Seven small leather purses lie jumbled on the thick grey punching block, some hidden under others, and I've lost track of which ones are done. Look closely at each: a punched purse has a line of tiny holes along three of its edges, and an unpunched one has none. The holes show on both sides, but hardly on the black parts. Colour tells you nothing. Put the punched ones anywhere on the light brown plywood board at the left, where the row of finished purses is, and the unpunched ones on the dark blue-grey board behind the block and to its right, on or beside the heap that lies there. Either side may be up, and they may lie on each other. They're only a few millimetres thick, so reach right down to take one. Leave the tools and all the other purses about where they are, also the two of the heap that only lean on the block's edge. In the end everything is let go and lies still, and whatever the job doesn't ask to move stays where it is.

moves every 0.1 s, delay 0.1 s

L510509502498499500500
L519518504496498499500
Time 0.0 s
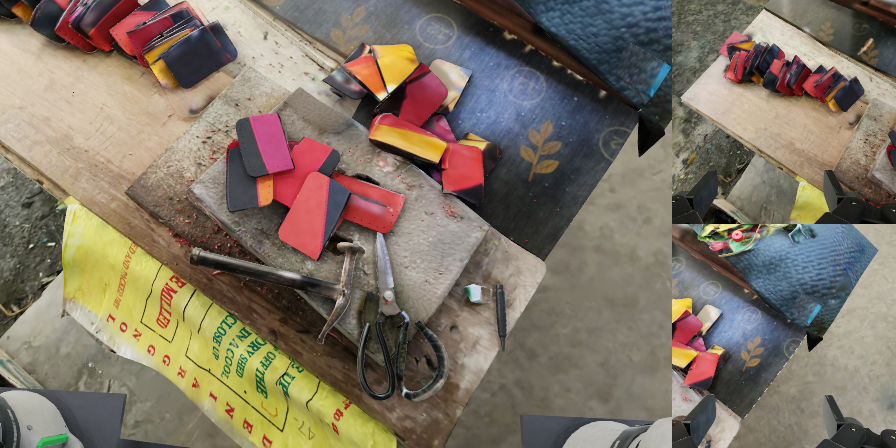C569 R614625337501588547600500497089e597576187 L394622346500587550600503495089e410576195

L530527506495496499500
L537532508494495498500
L540534510494495498500
L541534511494495497500
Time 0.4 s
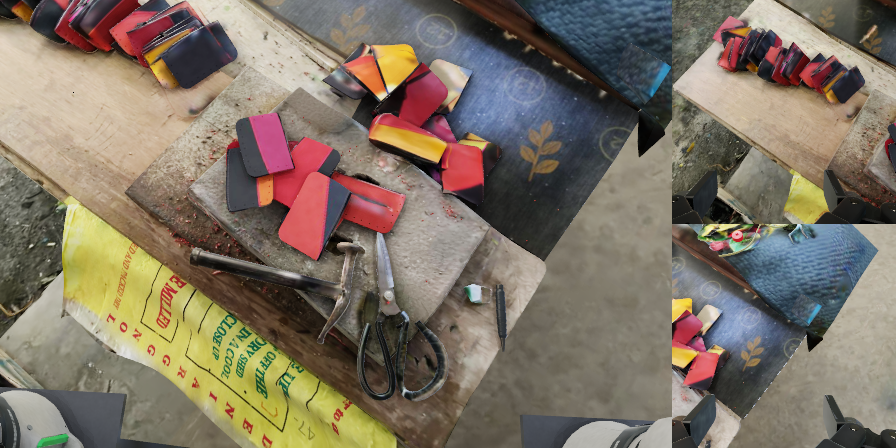C569 R614625337501588547600500497089e597576187 L402630347498590543600503498089e411573198

L541534511494495497500
L541533511495495497500
L542534511495494497500
L542534511494494497500
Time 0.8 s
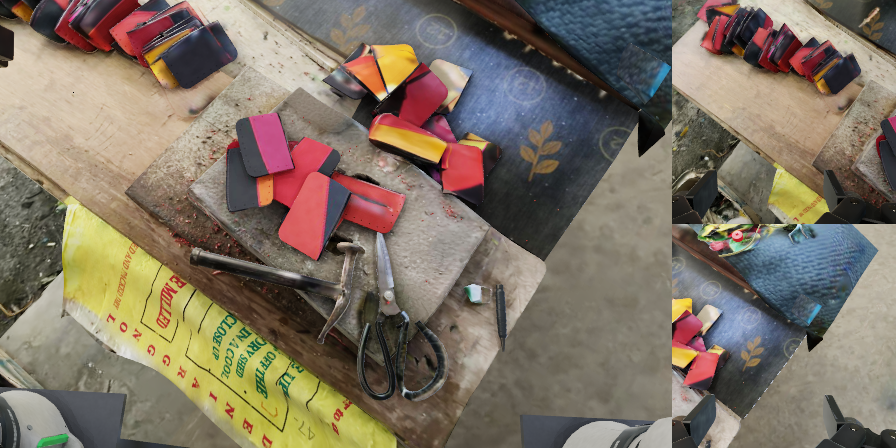C569 R614625337501588547600500497089e597576187 L413640349497593537600503502089e411566205

L542534511494494496500
L542533511494495496500
L543532512494495496500
L543531513494495497500
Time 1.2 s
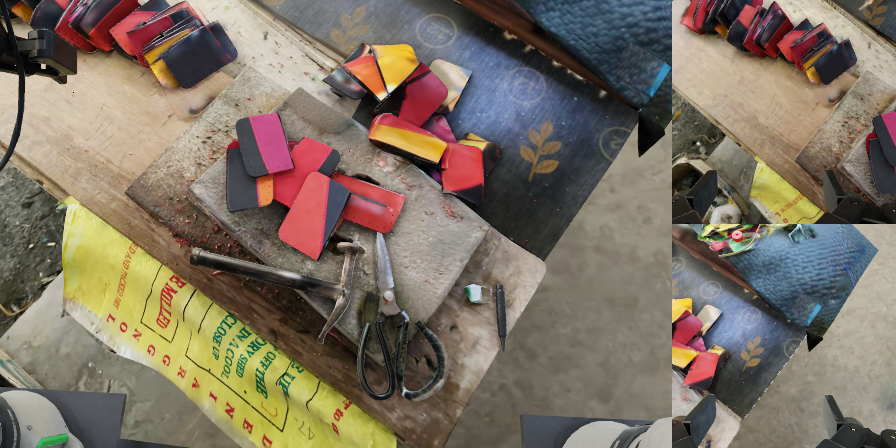C569 R614625337501588547600500497089e597576187 L423651351496595531600502506089e412560215

L544531513494494497495
L545531513494494496495
L545532513493494496500
L544532513493494496500
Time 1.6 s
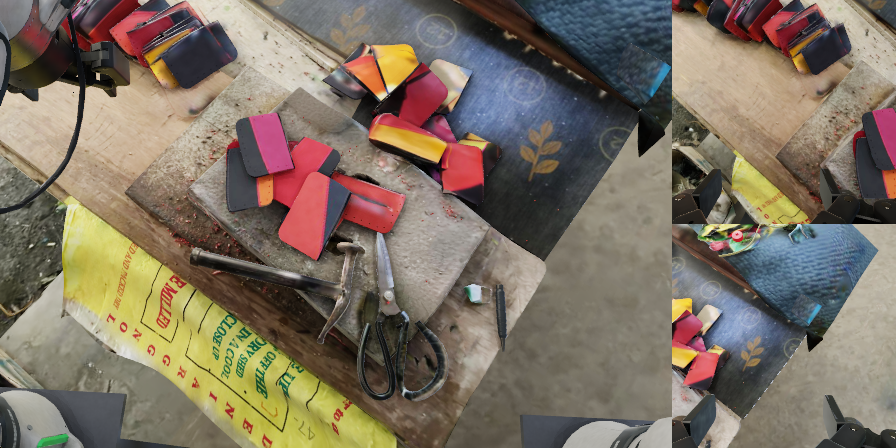C569 R614625337501588547600500497089e597576187 L434661353496597524599501511084e414554228

L544533514493494496500
L542532515493494497500
L541533515494494497500
L540533516494494497500
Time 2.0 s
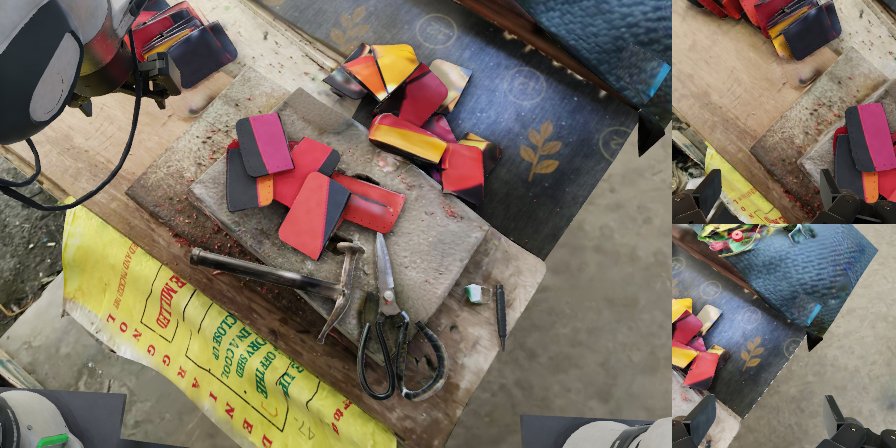C569 R614625337501588547600500497089e597576187 L445671354497599516599500515084e416550243

L539534516494494498500
L538534516494494498500
L539535516494494498500
L538534515494495498500
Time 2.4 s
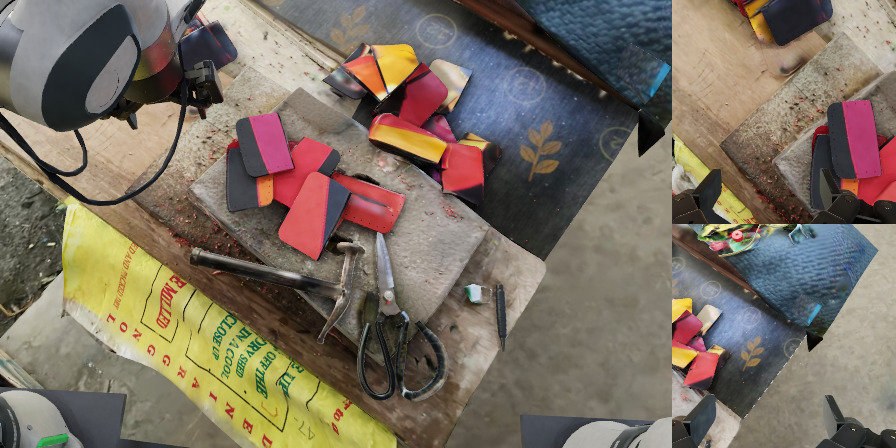C569 R614625337501588547600500497089e597576187 L456681356498600509598500520084e417549259

L529525514496496498500
L526522513496496498500
L522518512497496498500
L521516511498496499500
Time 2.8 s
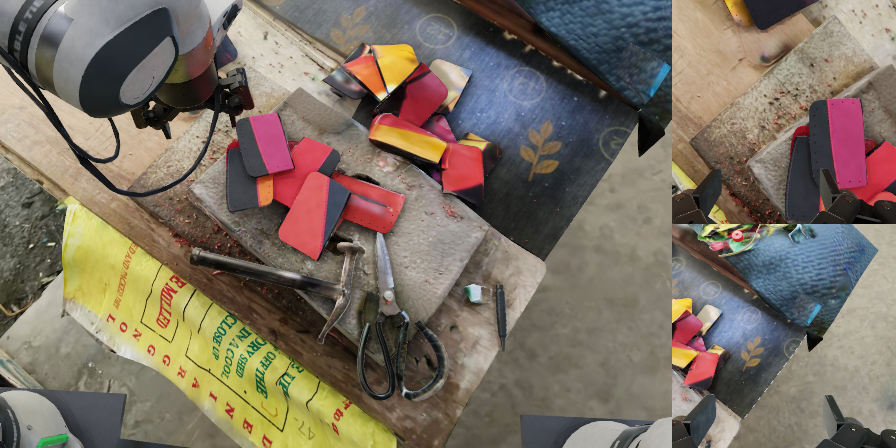C569 R614625337501588547600500497089e597576187 L463689358499600503597500523084e416551274

L518513510499497499500
L516512509
L514509508500498499500
L513508507
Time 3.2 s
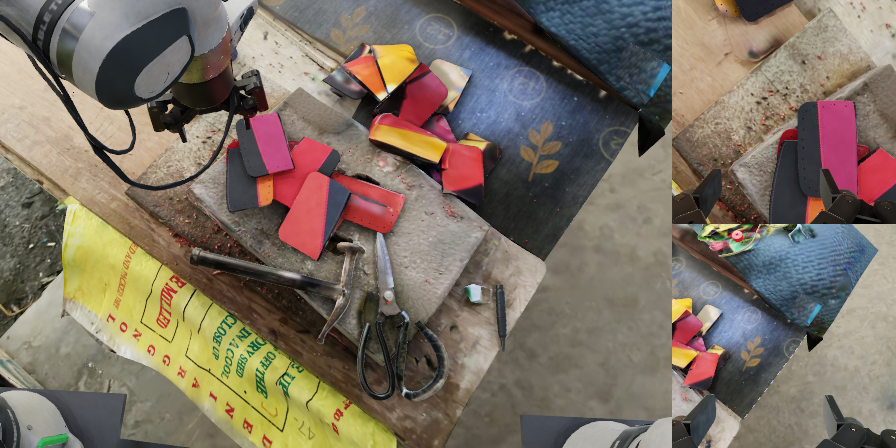C569 R614625337501588547600500497089e597576187 L466693359499600501597500525084e415553282

L513506506500498500500
L511504505
L511503505
L510504505500499500500
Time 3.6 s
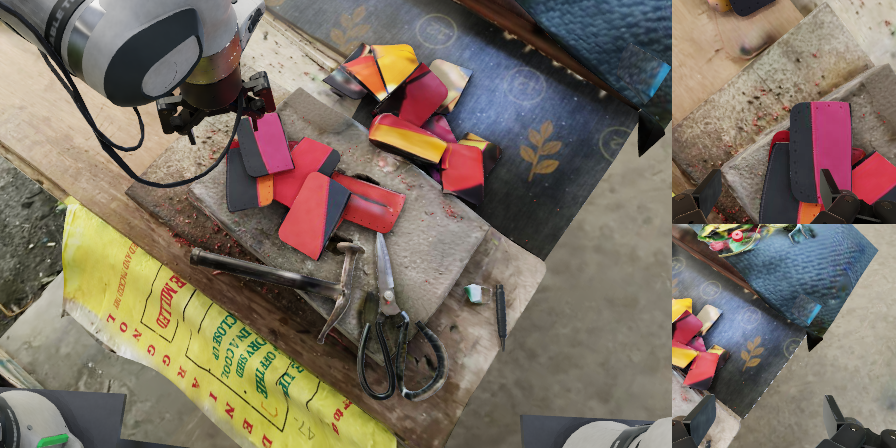C569 R614625337501588547600500497089e597576187 L469695360500600499596500526084e414554286

L508503505
L506502505
L504500504
L503499504
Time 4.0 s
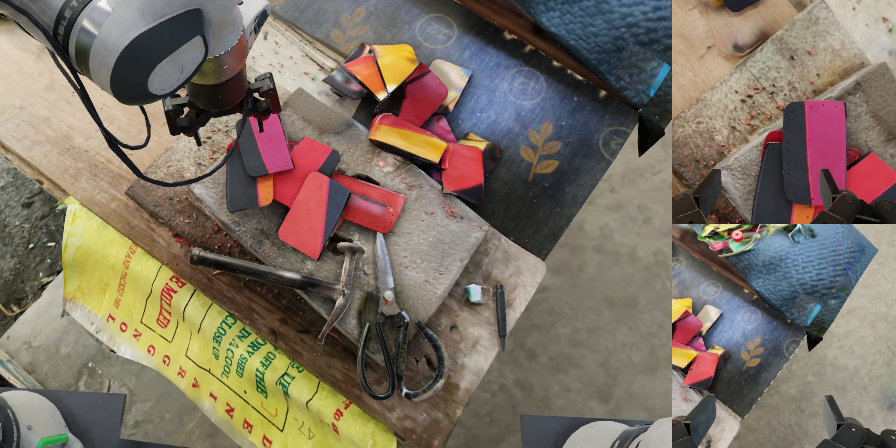C569 R614625337501588547600500497089e597576187 L470696360501600498596500527084e414555288

L502498504
L502498504
L502498503
L501499502
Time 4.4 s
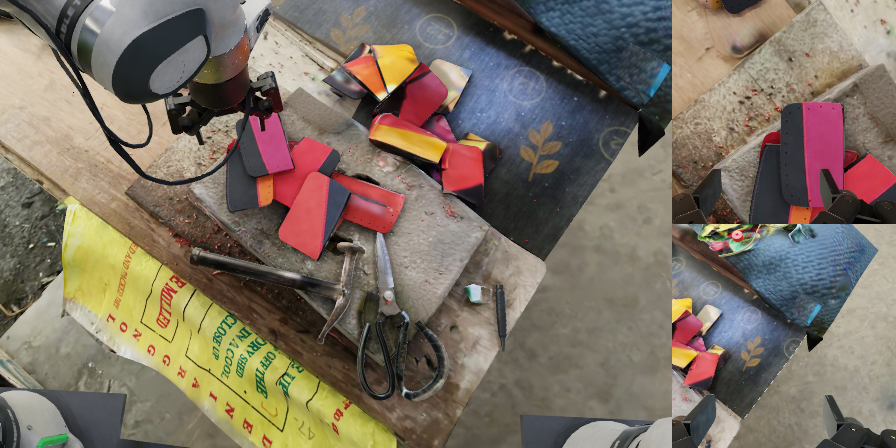C569 R614625337501588547600500497089e597576187 L471696361500600499596500527084e414555288

hold
hold
hold
hold
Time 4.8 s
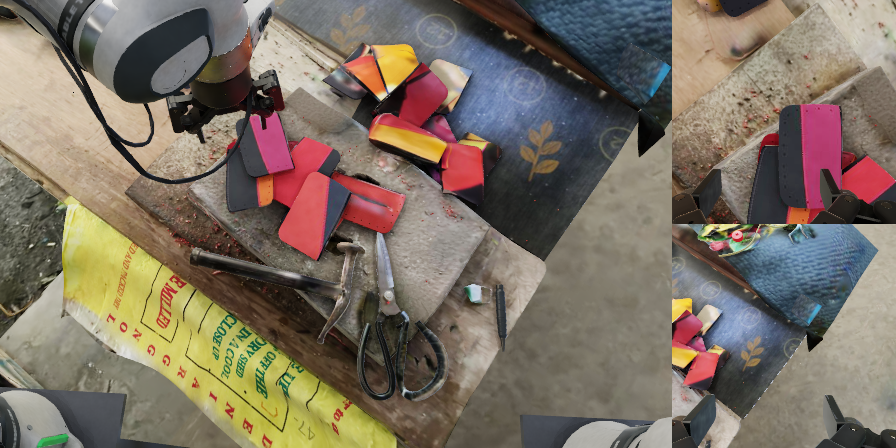C569 R614625337501588547600500497089e597576187 L471696361500600500596500527084e415556289

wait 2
L506505507497500499500
L512511514493500498500
L517516521490501497500
L521521525488501496500
L517518519490502497500
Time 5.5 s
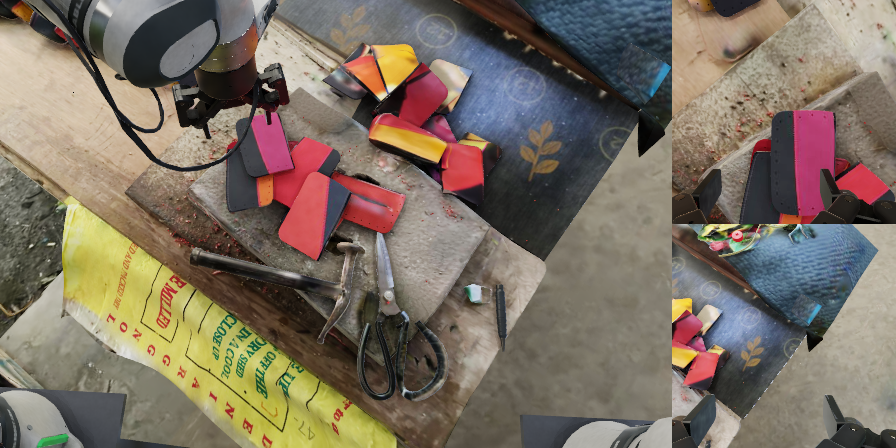C569 R614625337501588547600500497089e597576187 L474698365501600494596501529084e414559296

L515521515491503497500
L512520511492504497500
L511519509493504497500
L508513506495504497500
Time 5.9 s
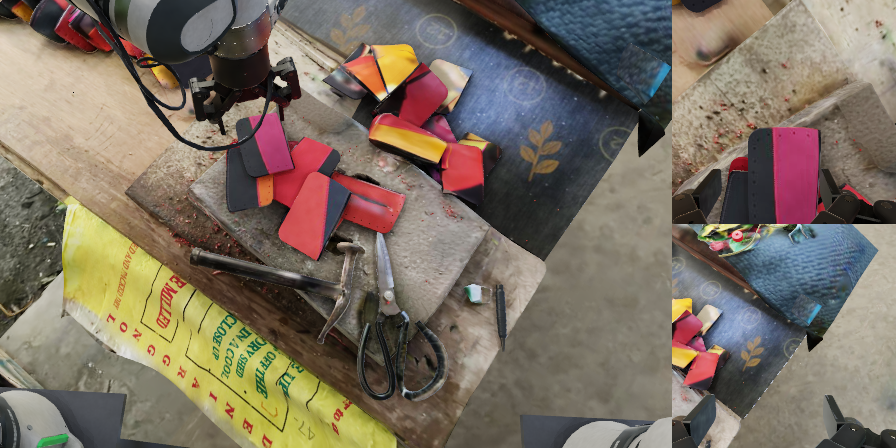C569 R614625337501588547600500497089e597576187 L477705369504599486596501529084e414565306

L505511504497503498500
L503509502498503499500
L502508500499503499500
L502508500500503499500
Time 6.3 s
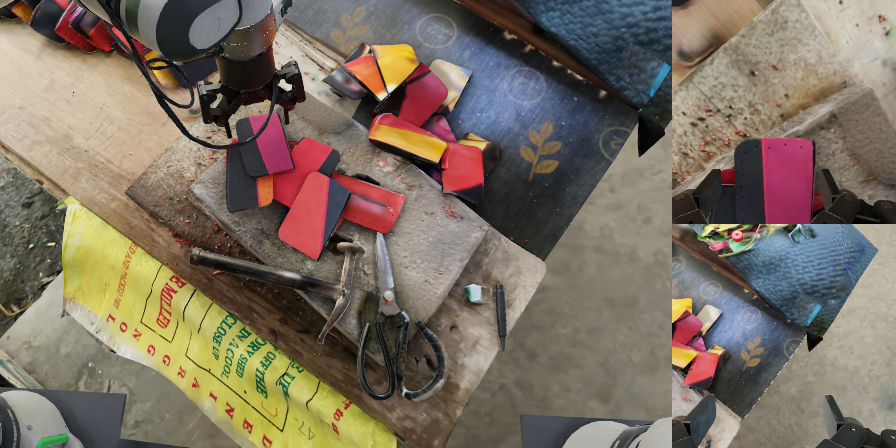C569 R614625337501588547600500497089e597576187 L478709369504598483596501529084e414569310

L501508500500503499500
L502508501500503499500
L502508502
L503505503
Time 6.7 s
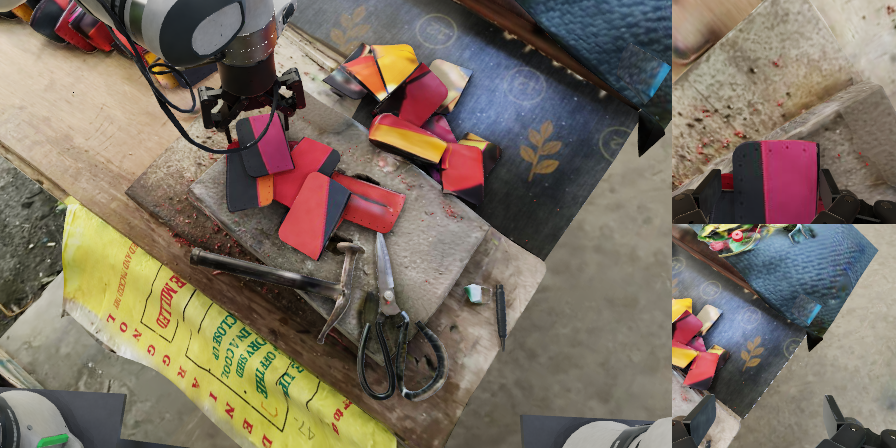C569 R614625337501588547600500497089e597576187 L478711368503598482596502527084e414570311

L503503503
L503500503502502498500
L503499504502502498500
L503499503502501498500
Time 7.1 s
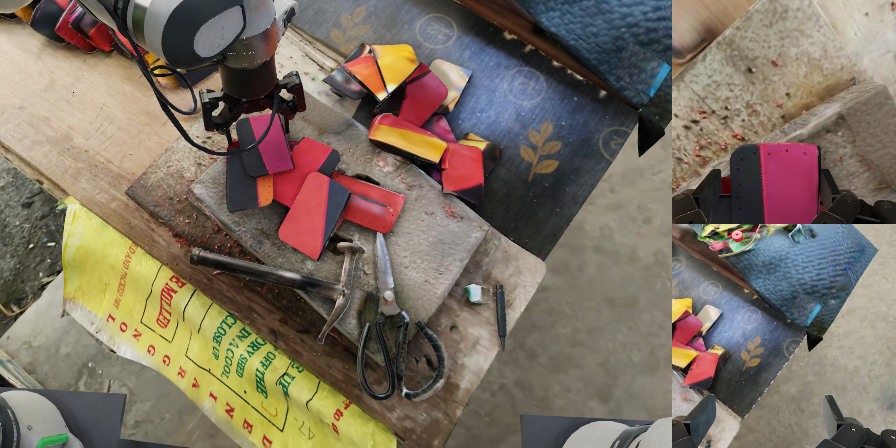C569 R614625337501588547600500497089e597576187 L478712368503598482596502527084e415571312

L502499503
L501499502
hold
hold
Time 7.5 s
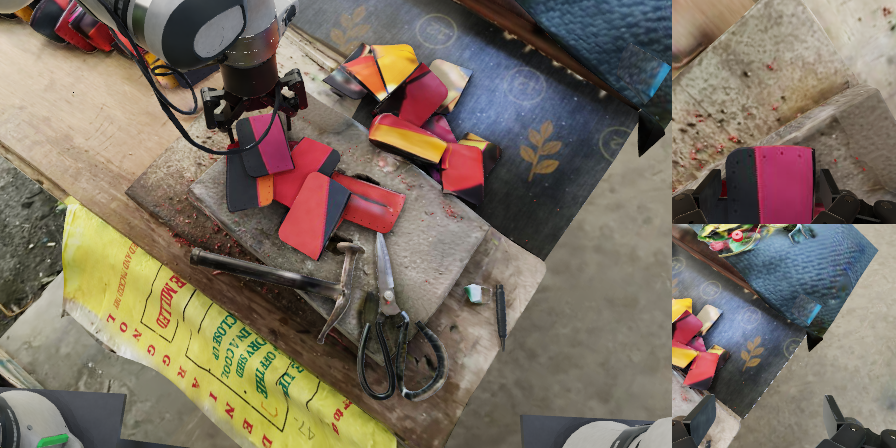C569 R614625337501588547600500497089e597576187 L479712370504598483596500527084e415571312

hold
L499500498
L499500498
L499499498
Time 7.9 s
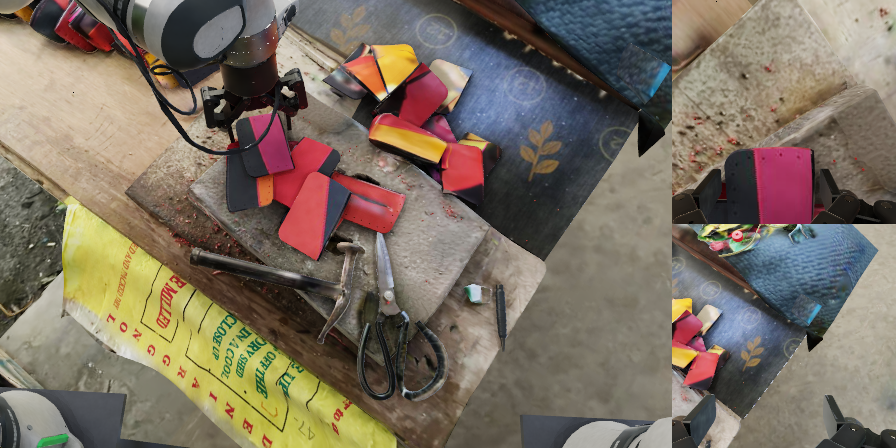C569 R614625337501588547600500497089e597576187 L479712370505598483597500526084e415571312

L500499498
L500499499
hold
L500498499
L500498499
L500498499
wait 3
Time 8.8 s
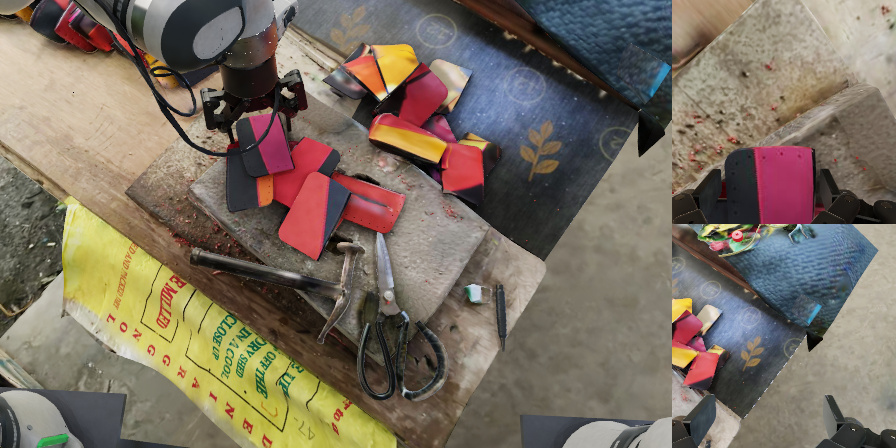C569 R614625337501588547600500497089e597576187 L479712369505598483596500526084e415571312

hold
hold
hold
hold
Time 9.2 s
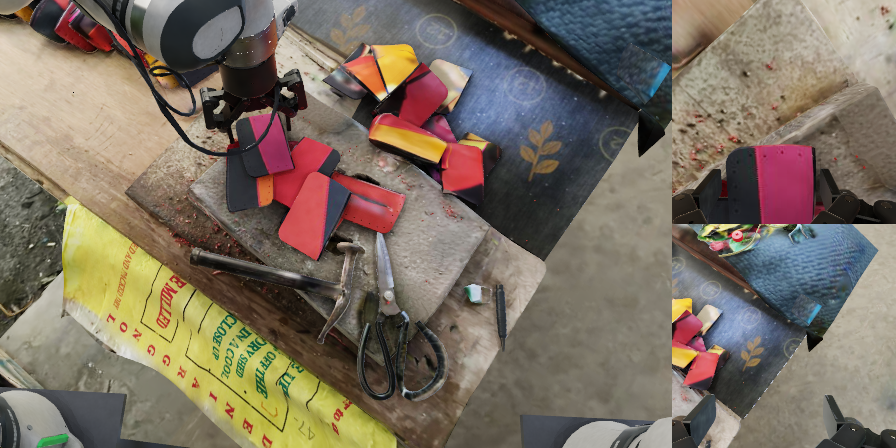C569 R614625337501588547600500497089e597576187 L479712369505598483596500526084e415570312

hold
hold
L500500500500500500460
L500500500500500500460
L500500500500500500463
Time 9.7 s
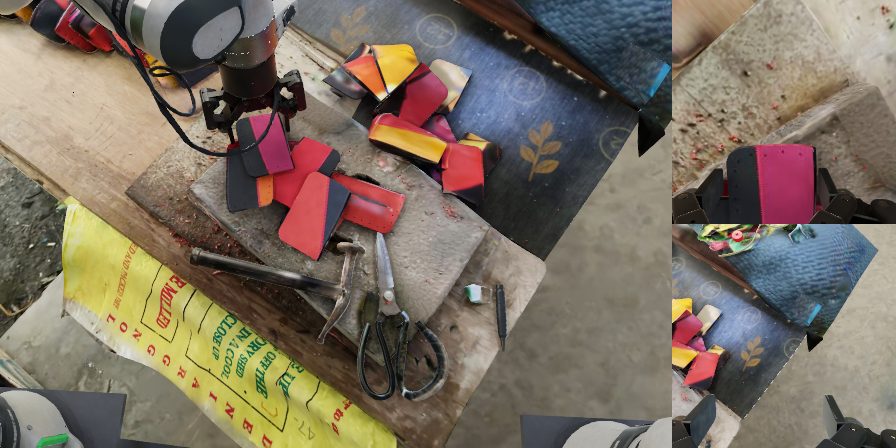C569 R614625337501588547600500497089e597576187 L479712369505598483596500526070e415570311

L500500500500500500474
L500502499499500500479
L500502499499500500479
L500502499499500500480
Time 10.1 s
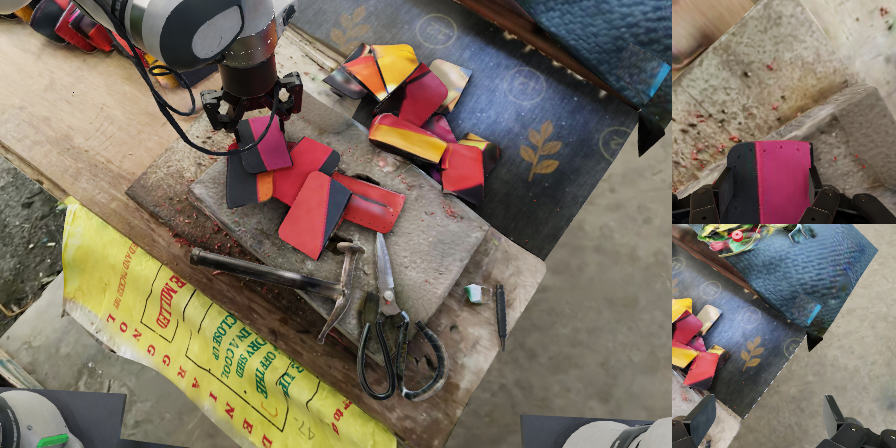C569 R614625337501588547600500497089e597576187 L479712369505598483596500526064e415570311

L500502499
L500502499
L501502499
L501502499
L501501500
L501501500
L501501500
L501501500
L500501500
L500501500
L501501500
L500501500
L501501500
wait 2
L500487500
L499473500
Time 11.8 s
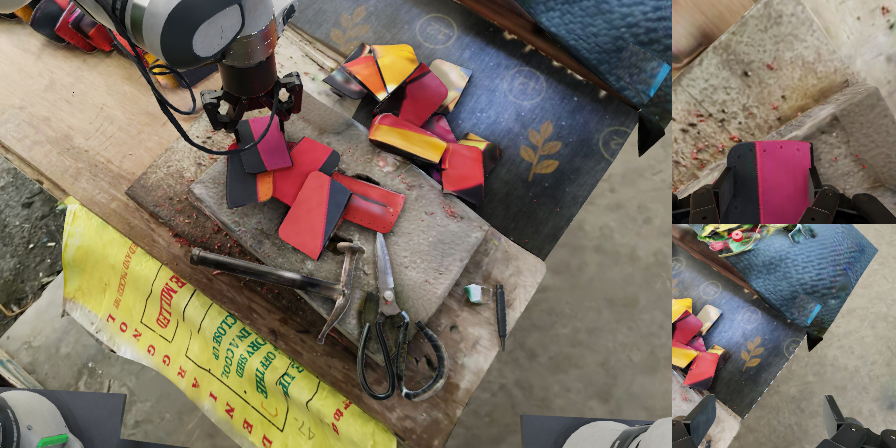C569 R614625337501588547600500497089e597576187 L479711369505598482596500526064e414570311

L484458505502500500490
L468444512505500501490
L453450516507500502490
L445463515508500503490
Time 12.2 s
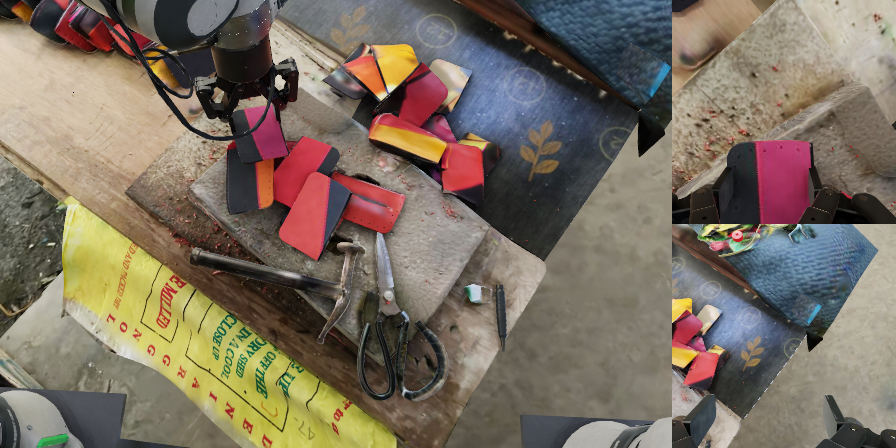C569 R614625337501588547600500497089e597576187 L474702372505598482596499526064e413567307

L444477510507500503490
L458487504505500502490
L459491505506500502490
L458493508507500501490
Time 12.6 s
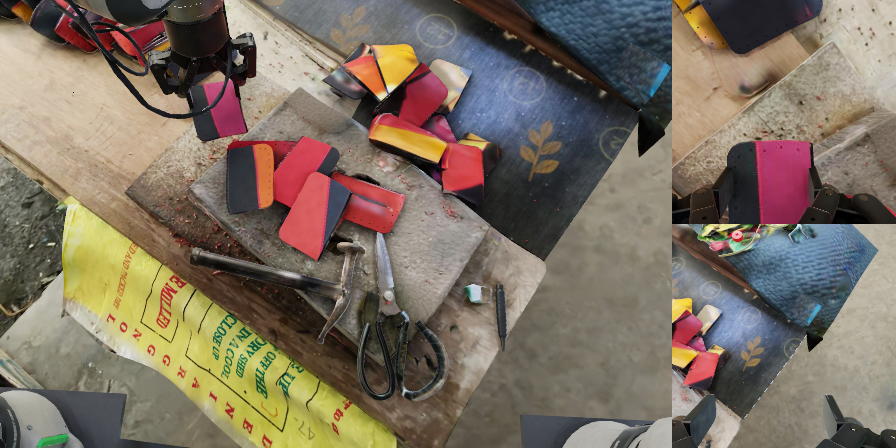C569 R614625337501588547600500497089e597576187 L461698375503599485597501526064e409562302

L453493512508500501490
L461493511507500501490
L459492512508500501490
L458492513508500501490
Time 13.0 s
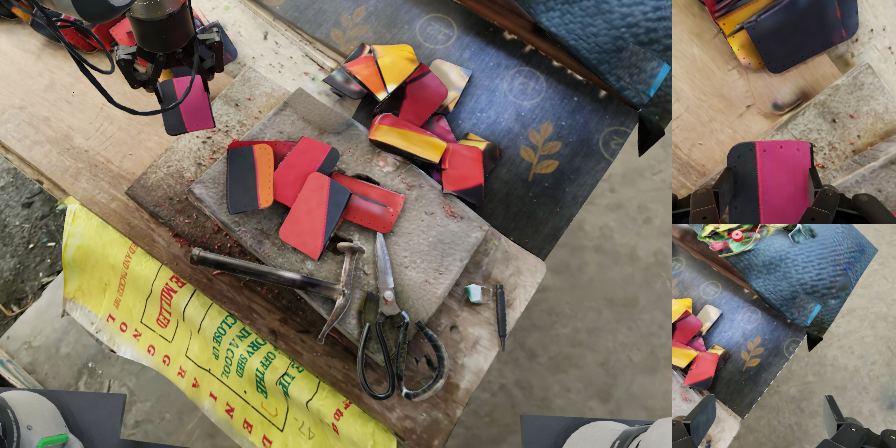C569 R614625337501588547600500497089e597576187 L449699379503599487597500526064e406561300

L454493514509500502490
L462492511508500502490
L460496511508500502490
L459498512508500503490
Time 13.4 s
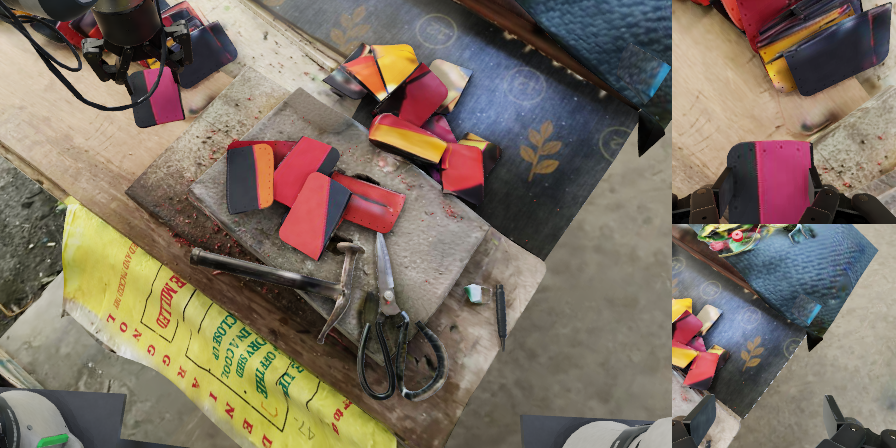C569 R614625337501588547600500497089e597576187 L438699382503599490596500527064e404561299

L453501514509500503490
L461500512508501503490
L466510511508501503490
L470520510507502503490
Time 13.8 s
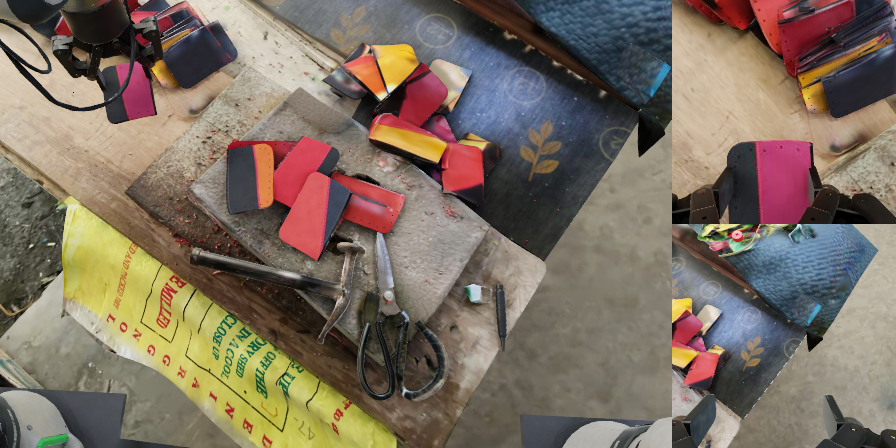C569 R614625337501588547600500497089e597576187 L427701385502600494596500528064e402561300

L472529511507502502490
L479526509506501502490
L486527509505501501490
L493524508505501501490
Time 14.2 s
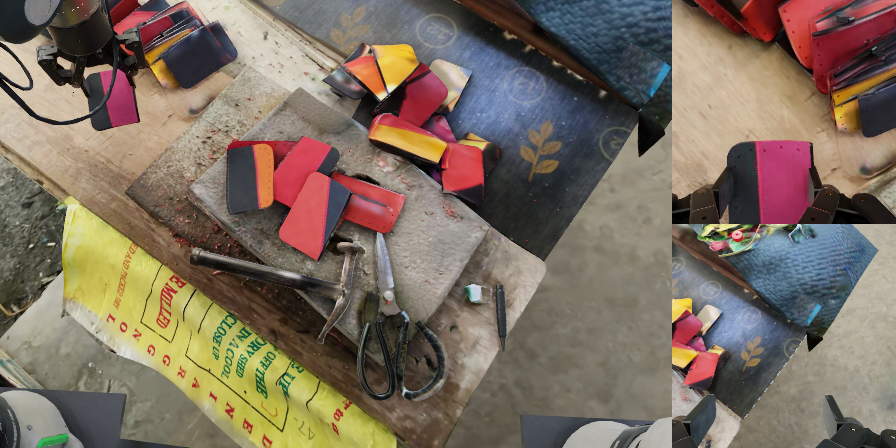C569 R614625337501588547600500497089e597576187 L420710386501600496596500527064e399564304

L496522508505501501490
L498518509505501502490
L499515509504500502490
L500511510504500502490
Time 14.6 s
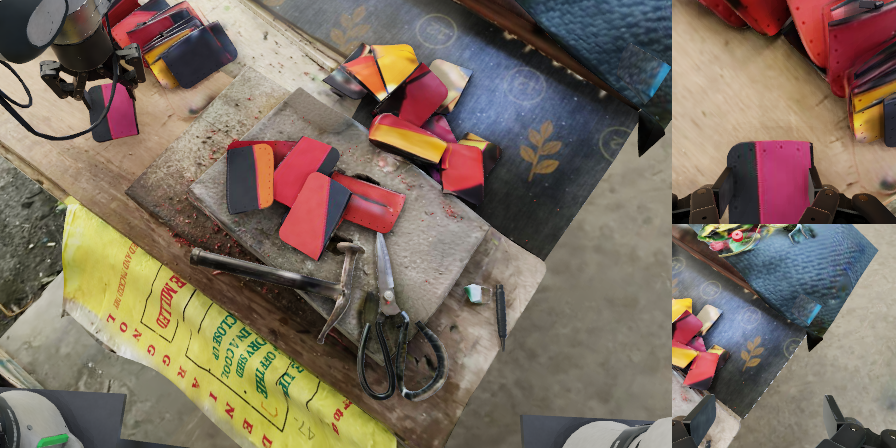C569 R614625337501588547600500497089e597576187 L419717385501600495597500526064e398567308

L500508511505499502490
L500507511505499502490
L500504511505498501490
L500504510505498501490
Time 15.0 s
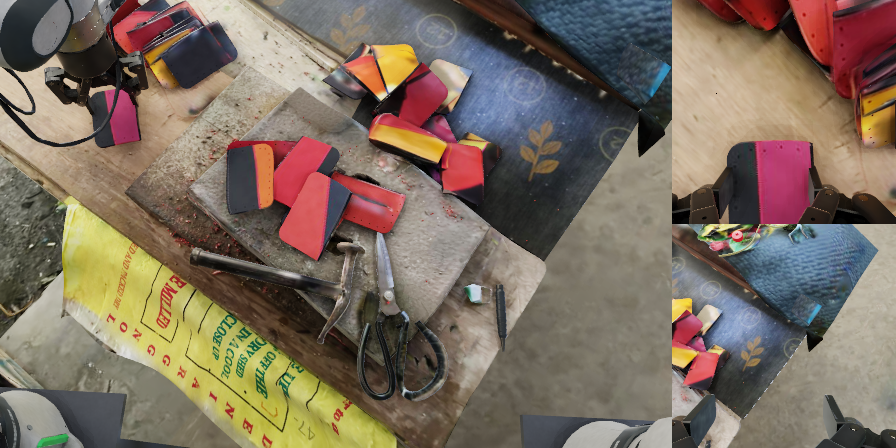C569 R614625337501588547600500497089e597576187 L419721385501600495597500525064e398569310

L500504510505498501490
L500504510505499502490
L500502510505499502490
L500500510505498502490
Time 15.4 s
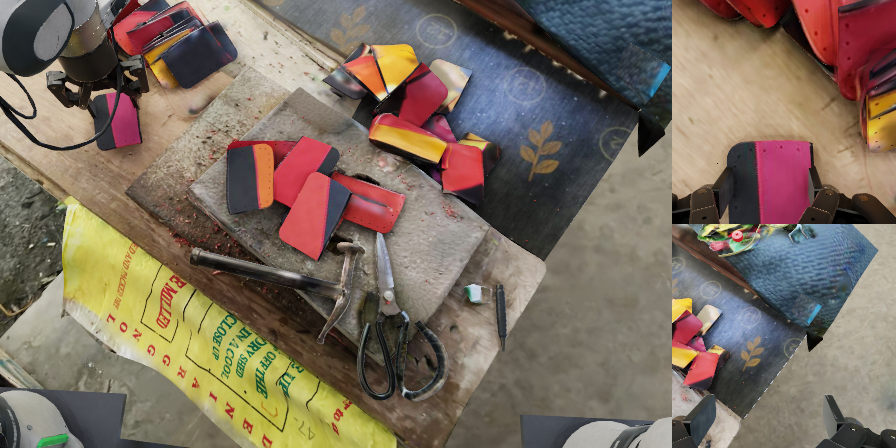C569 R614625337501588547600500497089e597576187 L419723385501600496597500525064e398570311

L501498510505498502490
L500497510504498502490
L500497510504499502490
L500497510504499501490
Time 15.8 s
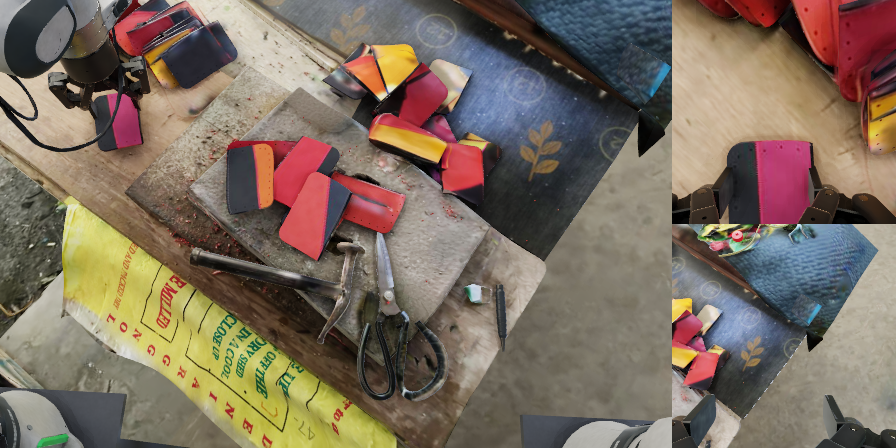C569 R614625337501588547600500497089e597576187 L419723386501600496597500525064e398570312

L500497508504498501490
L500498504503499501490
hold
hold
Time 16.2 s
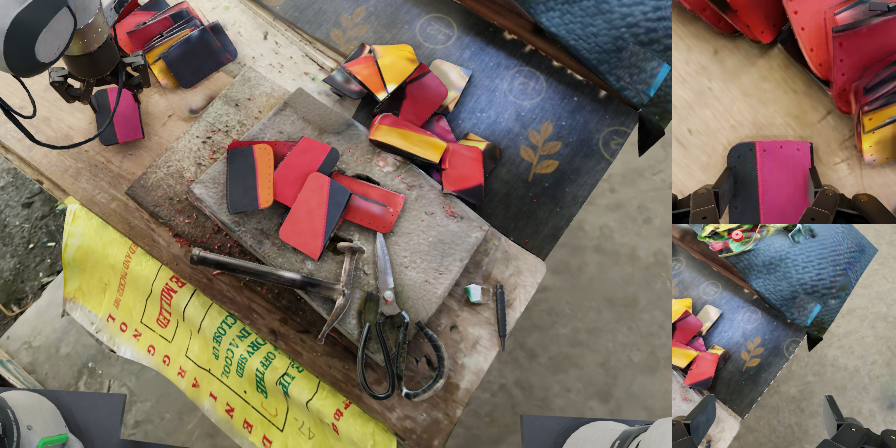C569 R614625337501588547600500497089e597576187 L419722388500600500597500526064e399570312

hold
L499499498
L499499498
L500499498
L500499498
L500499498
hold
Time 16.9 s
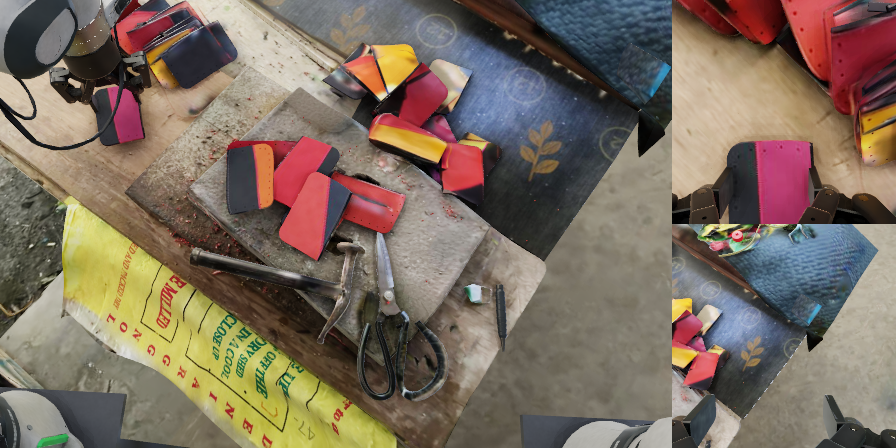C569 R614625337501588547600500497089e597576187 L419723388500600500597500526064e399570312

hold
hold
hold
hold
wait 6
